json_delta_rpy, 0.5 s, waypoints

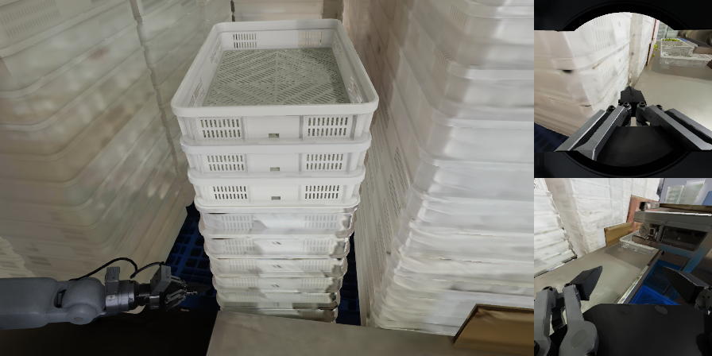R 416 -341 308, 93 25 -28, 26 -96 2, 98. L 428 274 218, 97 4 -24, 4 -100 0, 2. Camera 514 -258 997, 13 76 -63, 98 -20 -4

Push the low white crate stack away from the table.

{"left": {"position": {"x": 100.4, "y": 13.2, "z": -65.6}, "rotation": {"roll": 0.2, "pitch": -3.0, "yaw": 17.5}, "grip": 0.00}}
